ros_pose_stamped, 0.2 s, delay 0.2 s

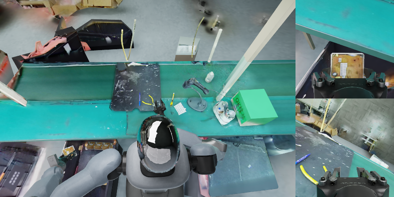R 507 -64 116, 96 3 -27, 15 -89 44, 40. L 147 615 44, 57 16 -81, 32 -95 4, 80. Camera -97 29 1230, 49 -1 -87, -5 -100 -2
right_pose: {position: {x: 0.5070, y: -0.0639, z: 0.1163}, orientation: {x: 0.771, y: 0.198, z: 0.591, w: 0.130}}
right_gripper: {position: 0.0396}
left_pose: {position: {x: 0.1467, y: 0.6155, z: 0.0443}, orientation: {x: -0.936, y: -0.162, z: -0.311, w: 0.032}}
left_gripper: {position: 0.0802}

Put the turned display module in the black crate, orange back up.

right_pose: {position: {x: 0.5155, y: -0.1005, z: 0.0928}, orientation: {x: 0.861, y: 0.006, z: 0.499, w: 0.095}}
right_gripper: {position: 0.0398}
left_pose: {position: {x: 0.0856, y: 0.6056, z: -0.0615}, orientation: {x: -0.900, y: -0.371, z: -0.226, w: 0.040}}
left_gripper: {position: 0.0647}
